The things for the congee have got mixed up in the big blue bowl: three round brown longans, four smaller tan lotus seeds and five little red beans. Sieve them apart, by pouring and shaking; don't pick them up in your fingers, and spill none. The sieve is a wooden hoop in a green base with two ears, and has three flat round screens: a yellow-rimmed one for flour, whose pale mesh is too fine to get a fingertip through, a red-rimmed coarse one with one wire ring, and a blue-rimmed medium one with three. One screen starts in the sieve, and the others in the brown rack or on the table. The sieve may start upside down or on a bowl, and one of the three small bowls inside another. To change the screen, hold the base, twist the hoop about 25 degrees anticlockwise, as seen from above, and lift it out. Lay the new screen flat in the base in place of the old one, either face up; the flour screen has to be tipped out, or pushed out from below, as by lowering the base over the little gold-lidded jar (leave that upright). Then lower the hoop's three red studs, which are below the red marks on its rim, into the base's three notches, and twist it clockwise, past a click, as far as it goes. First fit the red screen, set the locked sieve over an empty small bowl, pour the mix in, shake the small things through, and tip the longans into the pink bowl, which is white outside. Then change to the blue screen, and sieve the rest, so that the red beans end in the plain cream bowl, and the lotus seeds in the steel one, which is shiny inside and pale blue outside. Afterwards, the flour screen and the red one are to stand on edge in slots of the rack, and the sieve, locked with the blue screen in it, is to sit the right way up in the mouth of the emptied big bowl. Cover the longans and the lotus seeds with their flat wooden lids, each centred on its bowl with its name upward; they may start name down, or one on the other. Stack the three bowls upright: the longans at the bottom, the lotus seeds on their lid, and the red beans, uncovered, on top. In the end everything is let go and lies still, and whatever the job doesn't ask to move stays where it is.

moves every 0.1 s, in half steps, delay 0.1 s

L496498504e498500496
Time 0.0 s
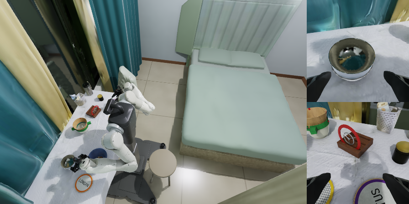C551 R389848536421558480478503597083e489825490 L336849366428561534541498591083e456834358

L487488517502504504500e489500486
L475476533502510508500e479500475
L464468548502514510500e466500462
L459462562504518510500e456496450
L461462572504520508500e447492442
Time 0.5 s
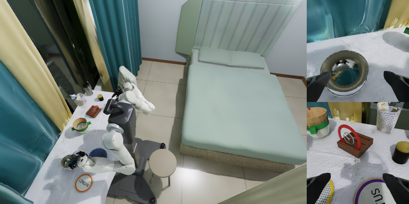C551 R389848536421558480478503597083e489825490 L330843374428556541548499588083e451833352

L465464576504522506500e441486439
L472470579502524504500e435478433
L479480573500522500500e433468431
L487494567496520494500e431460431
L494508554492516490500e431450433
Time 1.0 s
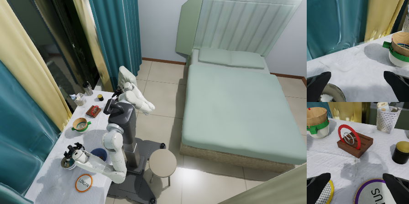C551 R389848536421558480478503597083e489825490 L323836393436552556564498576083e436827335

L502520538487514487500e435440435
L507534518483510483500e439434439
L508542496481504481500e445430446
L509548476479500481500e454426452
L510548457475496481500e462424458
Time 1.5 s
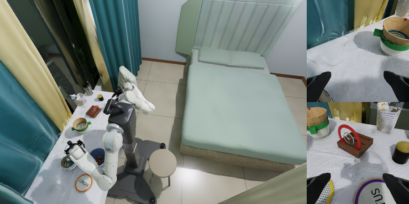C551 R389848536421558480478503597083e489825490 L324843399449567553570497571083e420812320

L510546446475494481500e468428465
L509540440477492483500e475434473
L509534436477490485500e483440479
L509526442481490487500e487452485
L506518454486492491500e494464490
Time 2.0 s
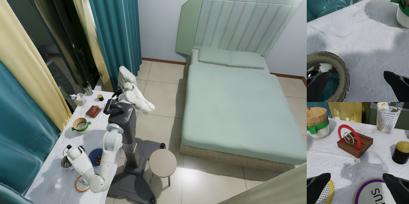C551 R389848536421558480478503597083e489825490 L327853385458584535566501576083e414795312

L503512470492496496500e496478494
L501504488e500490498
L500502496
hold
hold
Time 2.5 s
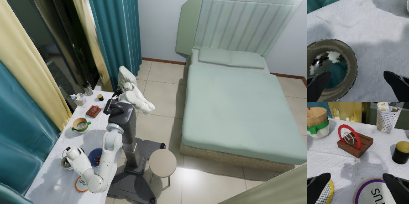C551 R389848536421558480478503597083e489825490 L328855380459586530564503577083e413791311

hold
L492516504500500500460
L486528509500500500460
L488532511500500498460
L488524507500500500480e480500505
L492518506500500500492e480488501
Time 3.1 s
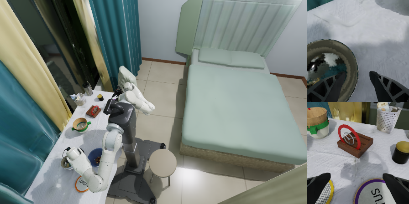C551 R389848536421558480478503597083e489825490 L326860382459586530564503577035e411796313

L492514500
L494512504
L494510504
L496510504e488488501
L496510502e486484499
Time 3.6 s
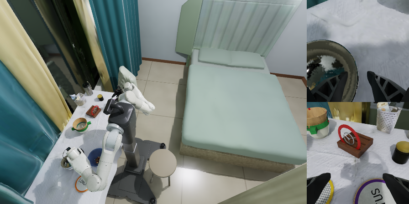C551 R389848536421558480478503597083e489825490 L324863383459586530564503577031e409796314

L494508498
L496506500
L498504502
hold
hold
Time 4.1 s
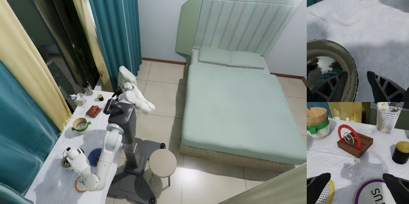C551 R389848536421558480478503597083e489825490 L323864383459586530564504577031e407794314

hold
hold
L502502500500500500469
L502500500500500500469
L500500500500500500482
hold
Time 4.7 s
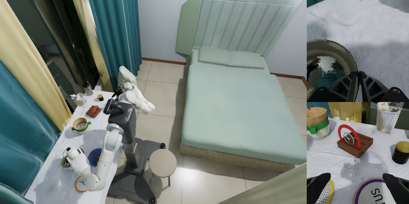C551 R389848536421558480478503597083e489825490 L323864384459586530564504577005e407794314

hold
hold
L502454504
L502408508500504498496
L500422542502520502500
L499464566502534504500e466498512
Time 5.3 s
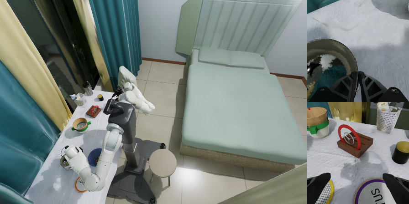C551 R389848536421558480478503597083e489825490 L324855385461587531566503575003e406792313

L506494550502524500500e472492509
L496492540500522502498
L501496556500532502498
L500496546502522500498
L500498542502520500498
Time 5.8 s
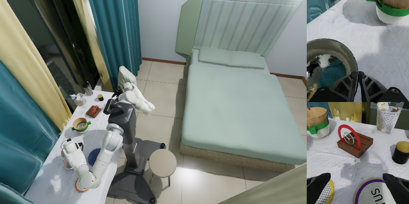C551 R389848536421558480478503597083e489825490 L325852400470586541583502555003e398793317

L503500556500532502498e459490520
L509502570502538502498e451488526
L505504562500538502498
L515516555498538500498
L518522547498536502498
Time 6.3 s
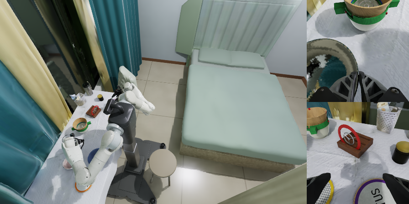C551 R389848536421558480478503597083e489825490 L328854414484586548596502528003e389792323

L511516526498522502498
L502522510500508500498
L498530504500504500498
L504534504500504500498e494498504
L502526506e494496504
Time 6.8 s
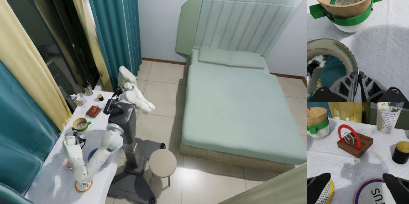C551 R389848536421558480478503597083e489825490 L330860420491586549599503513003e384794326

L498518502500504502498
L500514502
L500510502
L500510504
L500510504
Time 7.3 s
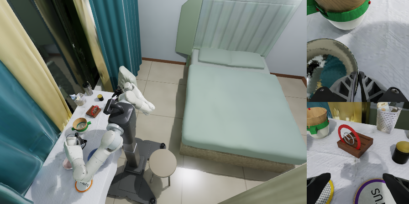C551 R389848536421558480478503597083e489825490 L331865420492586550599503511003e383793327

L500510502500502500498
L500510502
L500508502
hold
hold
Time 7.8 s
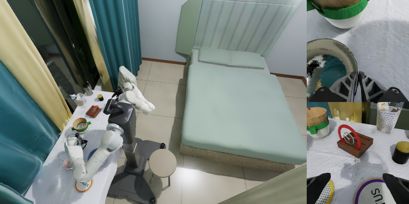C551 R389848536421558480478503597083e489825490 L331867421493587549599503510003e383794328

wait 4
L498506498504502504498
L498512494508502508498
L497516488506498508498
L500512494506498506498
L502504500506502504498
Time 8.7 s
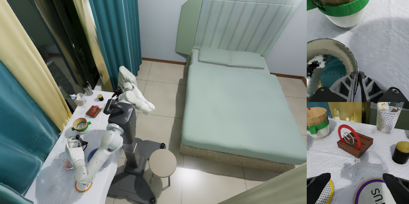C551 R389848536421558480478503597083e489825490 L330870420488584553599507510003e386795326

L500506498
L500508498
L500510498
L502508500
L500506498
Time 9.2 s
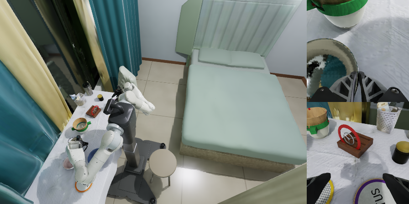C551 R389848536421558480478503597083e489825490 L330871420488582555599508509003e387796325

L502506498
L502504498
L502504498
L502504498
L502504498
L502504498
L502504498
L502504498
L502504498
L502504498
L502504498
L502504498
R500500500500500500462 L502504498498498500528
R500500500500500500462 L502504498498498500528
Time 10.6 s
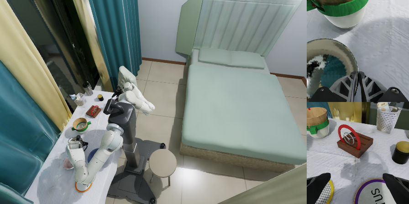C551 R389848536421558480478503597077e489825490 L330871420487582555599509510006e386796326

R500500500500500500475 L502500500500500500520
R500500500500500500494 L500496502
L500496502
L500496502
L502496502
R502508490502498498500 L502488498500504500500
R503514480502498494500 L502478494
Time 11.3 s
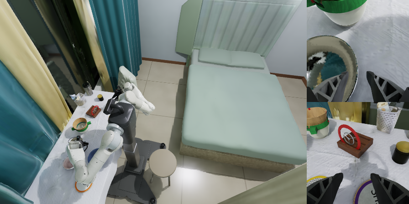C551 R389848535421558480478503597045e490825489 L331872419488583554599508510029e387796325

R505518474502496494500 L500472490500504504500
R505518474502496494500e524478499 L502472492500504504500
R505520474502496492500e526476501 L502472494500506504500
R507520472504496492500 L500470494500506502500
R505518476504498494500 L500474492498504502500
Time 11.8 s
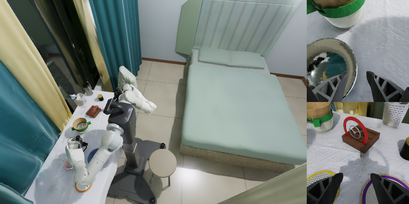C551 R390852530425563480476502597045e493822488 L331867417489583554599510506029e388793323

R505518476502496494500 L496480500498506504500
R505518476502496494500 L498488508498508506500
R505518474502496492500 L496490510498510506500
R505518472502496492500 L498492510498512504500
R505518474502496494500 L497490512498510504500
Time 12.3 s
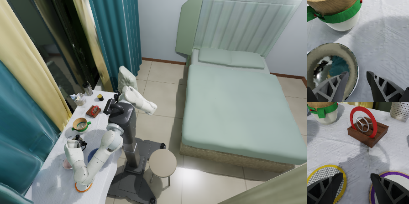C551 R391856524429568479473501596045e495820486 L331864417489584553599513499029e387791323

R505518474502498494500 L496492510496508504500
R505518476502498494500 L496492508498508504500
R505516474502496494500 L496494508498510504500
R505518474502496494500 L496494508496510504500
R505518474502498492500 L496492510498510504500
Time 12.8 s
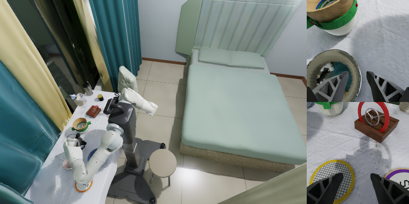C551 R392861518433572479470500595045e497819485 L330862420491585552598516490029e384791325

R505518474502498492500 L494492508498510506500
R505518474502496494500 L494492508496510506500
R507518474502496494500 L498492510498510504500
R505516476502496494500 L496492508498508504500
R505516474502498494500 L496494506496508504500
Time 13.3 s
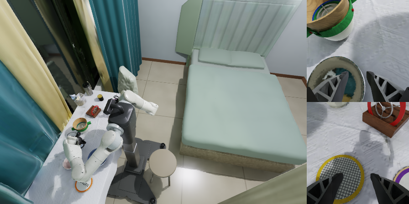C551 R393865513438576479468500595045e498817484 L330861422492586551596520481029e382790327

R505518474502498494500 L496492510498510504500
R505518472502496492500 L496492510498510504500
R505518474502496492500 L496492508496510504500
R505518474504496494500 L496492510498510504500
R505518474504496494500 L494492510498510506500
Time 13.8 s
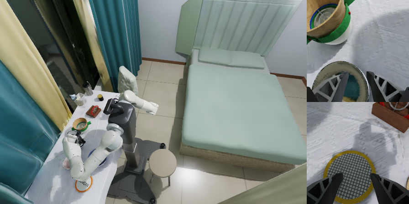C551 R394870507444580480466500594045e499816483 L329859424493587549593523473029e379790329

R505516474502496494500 L496494506496508504500
R503508484 L497490514494516506500
R502502494 L493486520494524510500
L493484520496520510500
L491486518494520510500
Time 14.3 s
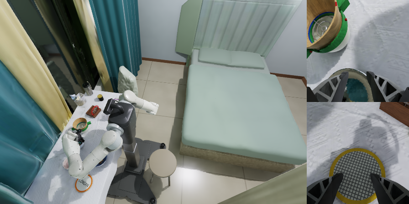C551 R395872503446582479464500593045e500815483 L328857428495588546587527459029e376788333

L491486522492524510500
L493486518494520510500
L493486516492520510500
L493486520492524510500
L493484522494520508500
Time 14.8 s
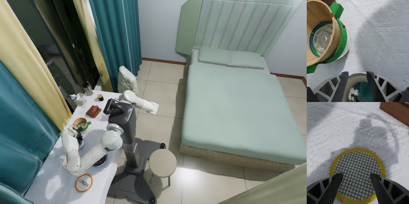C551 R395872503447582479464500593045e500815483 L327855432495591542574531441029e371786338

L491488514494518508500
L493486518492522510500
L493486518494520510500
L493486518494520510500
L493490514494518508500
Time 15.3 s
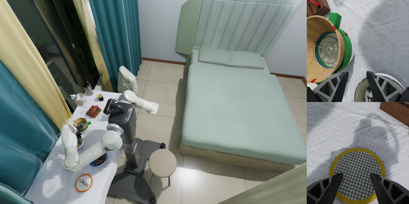C551 R395872503447582479464500593045e500815483 L325852437495593537559533427029e367784343

L495488516494516508500
L494490510496514506500
L497490512496514506500
L494492508496512506500
L497492512496512506500
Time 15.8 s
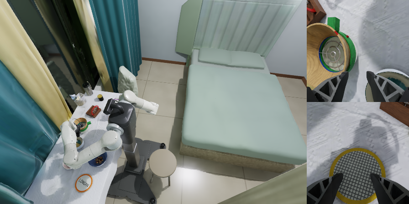C551 R395872503447582479464500593045e500815483 L324850441494594534547533418029e365782348

L494492508496510504500
L496492508498510504500
L494492506498508504500
L496494506498506502500
L498494506498506502500
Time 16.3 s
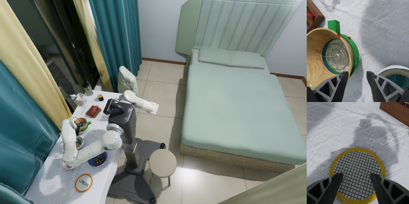C551 R395872503447582479464500593045e500815483 L323848443494594533538532414029e363780350

L498496504498506504500
L498496506498506504500
L498494506498506504500
L496494506498508504500
L496494506498508502500
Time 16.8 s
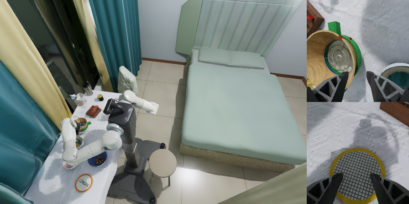C551 R395872503447582479464500593045e500815483 L323847444493595531533532411029e363780352

L498494506498506502500
L496494506498506504500
L498494504498508504500
L498494506498506502500
L498496502
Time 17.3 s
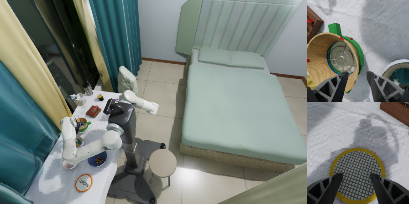C551 R395872503447582479464500593045e500815483 L323846446492595530526531409029e362779354

hold
hold
hold
R490504496500500496500
R480508493502500492500
R469508489504500492500
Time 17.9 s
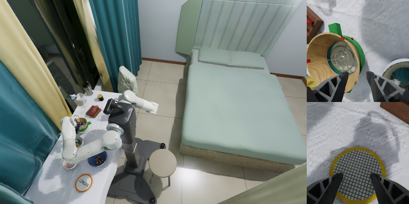C551 R394873503449583480464500593045e499816485 L323846446492595530526531408029e362779354

R469508489504500494500
R469508487502500494500
R471510489502500492500
R469508489504500492500
R476506491504500494500e466526510
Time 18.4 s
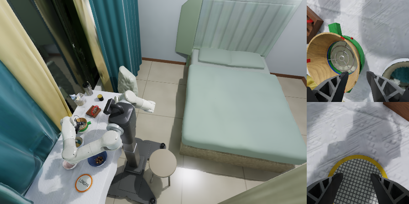C551 R388875500455588483465500594045e492822493 L322846446492595530526531408029e362779354

R476506491502500494500e464528506
R471508489500500494500
R469508489502500494500
R474508491504500492500
R473504487502500494500
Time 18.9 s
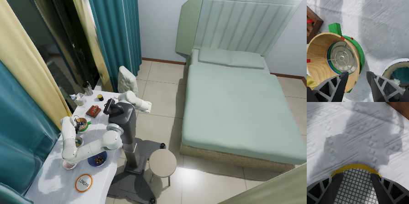C551 R382878499462592486465499594045e483828495 L323846446492595530526531408029e362779354

R473502489500500496500
R478504491500500496500
R480506491500502496500
R482504491
R484504491500500496500
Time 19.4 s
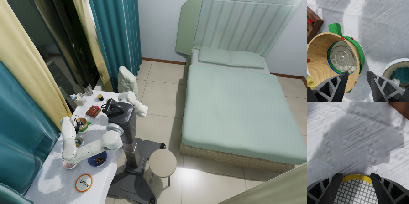C551 R378879497466593488465499594045e473835489 L323846446492595530526531408029e362779354

R488504495
R490504492
R496508496
R498510498
R500510498
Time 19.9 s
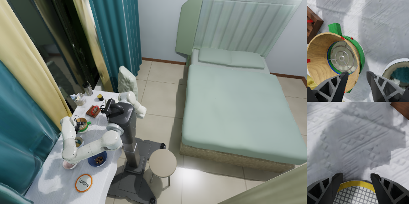C551 R376880496468594489465499594045e470836487 L323846446492595530526531408029e362779354

R500508498
R500508498
R500508500e495504480
R500508500e495504478
R498508500
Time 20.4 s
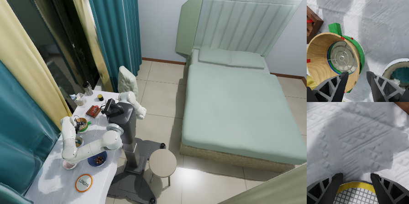C551 R376882496468594488465500594045e470837484 L323846446492595530526531408029e362779354

R498508500
R500508500
R500506500
R500506500
R500508500
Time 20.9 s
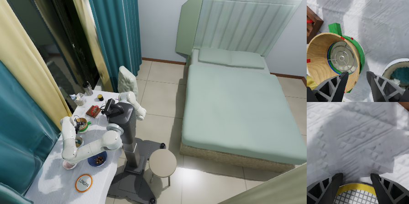C551 R376884496468594489465499594045e469837482 L323846446492595530526531408029e362779354

R500506498e495504482
R500504498e495502484
hold
hold
hold
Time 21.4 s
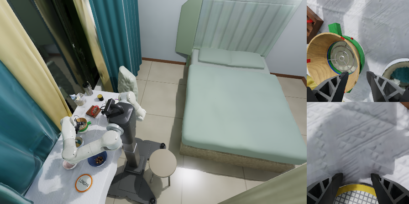C551 R376884496468594489465499594045e469837480 L323846446492595530526531408029e362779354

R502500500
R502498500
R512498503
R522498509
R529500513
R529500513
R522498509
